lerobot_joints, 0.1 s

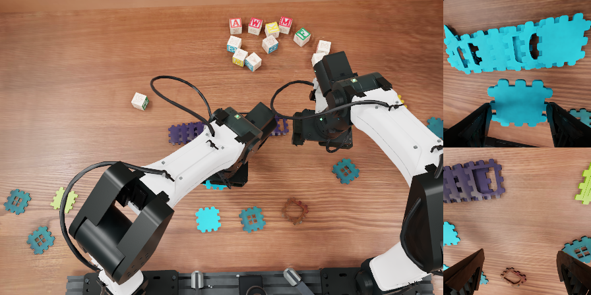R joints 14 100 68 -54 -9 18, 306 -149 89, 2 16 -99, -7 -98 -16, 76. L joints -44 108 72 -64 -7 -39, 230 65 74, -4 20 -98, -7 -98 -20, 52. Camera 34 33 887, 31 2 -95, -2 -100 -3
{"right_j1.pos": 14.0, "right_j2.pos": 100.5, "right_j3.pos": 68.0, "right_j4.pos": -54.0, "right_j5.pos": -9.1, "right_j6.pos": 17.6, "right_grip.pos": 79, "left_j1.pos": -43.7, "left_j2.pos": 107.9, "left_j3.pos": 72.3, "left_j4.pos": -64.3, "left_j5.pos": -7.0, "left_j6.pos": -39.4, "left_grip.pos": 54}

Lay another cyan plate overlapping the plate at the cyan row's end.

{"right_j1.pos": 6.6, "right_j2.pos": 98.8, "right_j3.pos": 67.3, "right_j4.pos": -56.2, "right_j5.pos": -7.9, "right_j6.pos": 9.6, "right_grip.pos": 80, "left_j1.pos": -45.5, "left_j2.pos": 117.7, "left_j3.pos": 82.7, "left_j4.pos": -65.3, "left_j5.pos": -8.3, "left_j6.pos": -49.5, "left_grip.pos": 50}
